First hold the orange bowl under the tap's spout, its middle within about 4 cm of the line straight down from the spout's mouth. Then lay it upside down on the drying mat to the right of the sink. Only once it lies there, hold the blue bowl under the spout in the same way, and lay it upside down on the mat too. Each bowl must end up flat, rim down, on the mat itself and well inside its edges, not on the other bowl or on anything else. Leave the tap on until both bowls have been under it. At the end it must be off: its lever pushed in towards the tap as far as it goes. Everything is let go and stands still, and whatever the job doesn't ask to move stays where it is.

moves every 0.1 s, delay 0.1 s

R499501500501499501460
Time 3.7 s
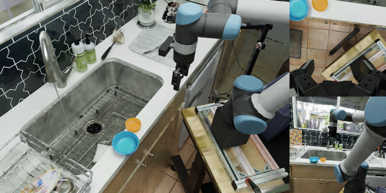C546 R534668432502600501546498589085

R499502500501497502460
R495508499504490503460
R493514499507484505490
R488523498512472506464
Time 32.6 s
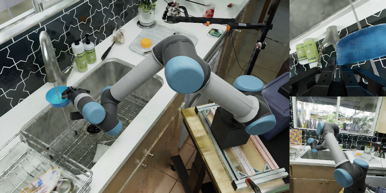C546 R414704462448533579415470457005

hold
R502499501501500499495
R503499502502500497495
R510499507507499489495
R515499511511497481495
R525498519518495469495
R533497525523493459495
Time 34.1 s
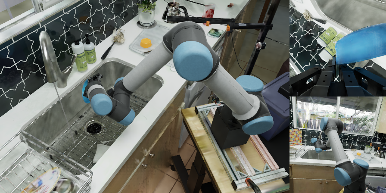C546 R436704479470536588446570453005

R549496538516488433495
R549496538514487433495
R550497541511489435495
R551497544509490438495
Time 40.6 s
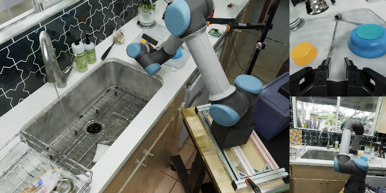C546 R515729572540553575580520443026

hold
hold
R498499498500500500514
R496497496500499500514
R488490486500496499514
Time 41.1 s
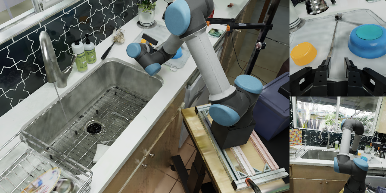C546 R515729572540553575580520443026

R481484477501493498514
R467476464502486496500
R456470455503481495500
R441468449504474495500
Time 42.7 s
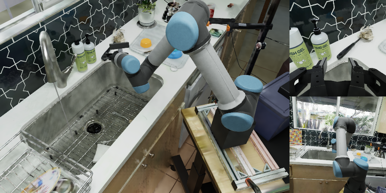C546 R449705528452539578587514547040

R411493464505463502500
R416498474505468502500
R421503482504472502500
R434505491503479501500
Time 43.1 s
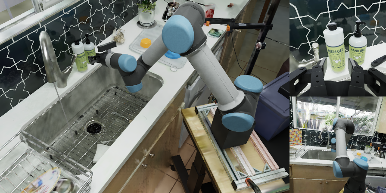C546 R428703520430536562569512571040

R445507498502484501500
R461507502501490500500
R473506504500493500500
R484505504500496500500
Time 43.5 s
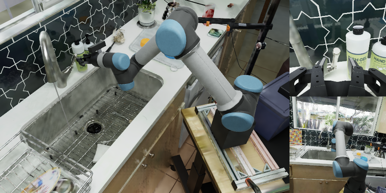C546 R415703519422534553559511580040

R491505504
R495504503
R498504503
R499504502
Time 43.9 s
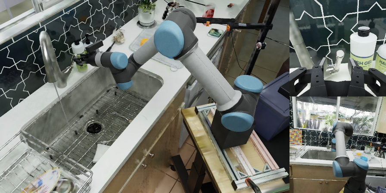C546 R413704520421534552558511581040

R499504502
R499503502
R500502502
R500501501
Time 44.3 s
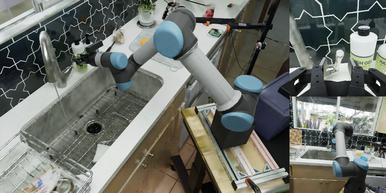C546 R413704520421534551558511581040

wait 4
R498500500
R497500501
R493501503
R490502505
R488503506
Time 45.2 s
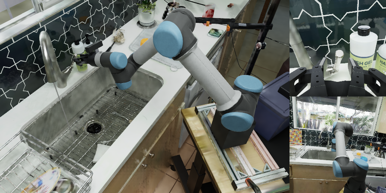C546 R412705521421534551558511581040

R487503507
R490503506
R489503506
R489503506
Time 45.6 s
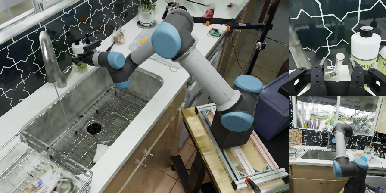C546 R409705522421534551558511581040

R488502504
R487502503
R487502499
R486501495
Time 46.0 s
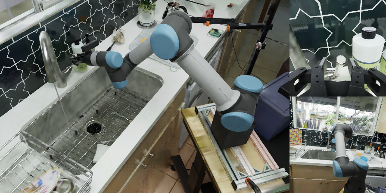C546 R407706524421534552558511581040

R489501494
R490501492
R490500491
R491500491
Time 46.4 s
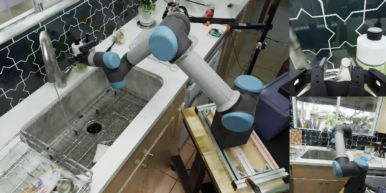C546 R404706523421534552558511581040

R491500491
R492501491
R493501492
R494501492
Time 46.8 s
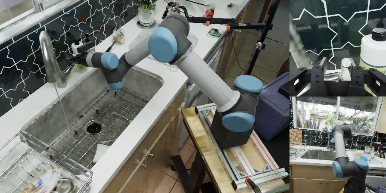C546 R402706522422534552558511581040

R494501493
R494501492
R494501492
R494501492
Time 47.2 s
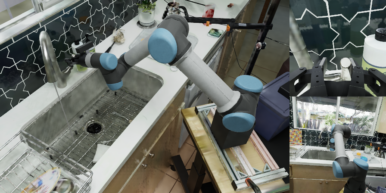C546 R401706521422534552558511581040

R495501493
R494501492
R500500500500500500500
hold
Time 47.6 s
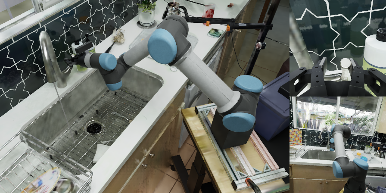C546 R401706521422534553559511580040

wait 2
R502499500
R503499500
R513492497498500497500
R522484495496500494500
R535470487493500489500
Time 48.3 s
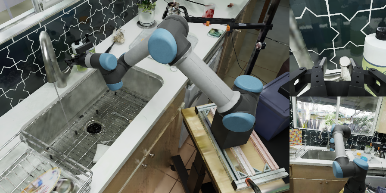C546 R402706520422536552559511580040

R545459481490500484500
R551452476488500482500
R555449474487500480500
R547457477489501483500
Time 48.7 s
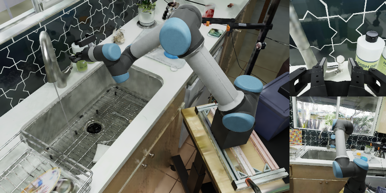C546 R411698517427548549560510580040

R538465482491501487500
R525477488494501491500
R515485493496500495500
R508491496498500497500
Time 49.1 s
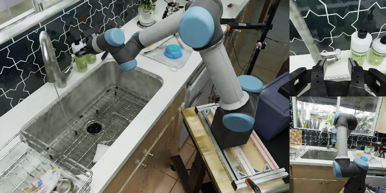C546 R420690512433560545561509579040

R504495498
R503496499
R502497500
R501498500
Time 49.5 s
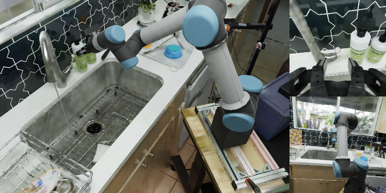C546 R422688511435562544561509579040

hold
hold
hold
hold
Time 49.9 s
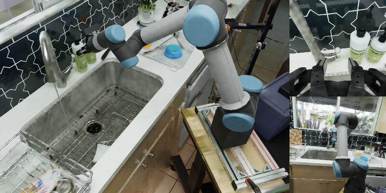C546 R422688511435562544561509579040

hold
hold
hold
hold
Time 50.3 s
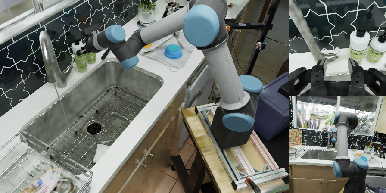C546 R422688511435562544561509579040

hold
hold
hold
hold
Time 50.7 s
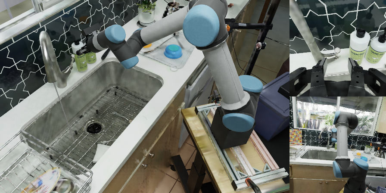C546 R422688511435562544561509579040

hold
hold
hold
hold
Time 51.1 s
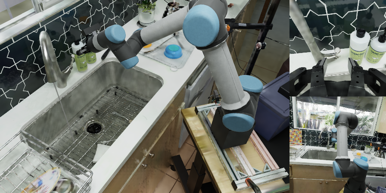C546 R422688511435562544561509579040

done
